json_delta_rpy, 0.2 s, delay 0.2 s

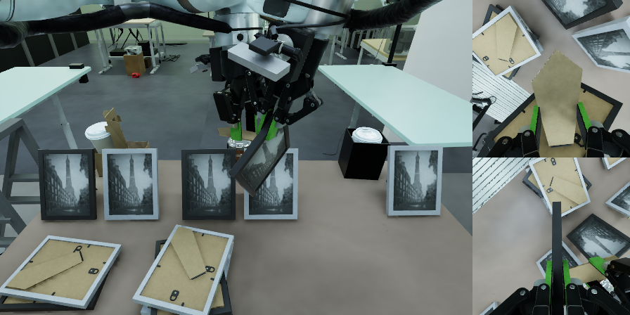R 351 -8 352, 5 25 -97, 59 78 23, 14. L 439 28 302, -18 -6 -98, 76 -64 -10, 49. Camera -68 47 565, 84 0 -54, 0 -100 0

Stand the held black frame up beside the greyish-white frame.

{"right": {"position": {"x": 1.6, "y": -1.0, "z": -0.2}, "rotation": {"roll": 0.2, "pitch": 0.1, "yaw": -0.2}, "grip": 0.00}, "left": {"position": {"x": 7.2, "y": 8.3, "z": 12.6}, "grip": 0.80}}
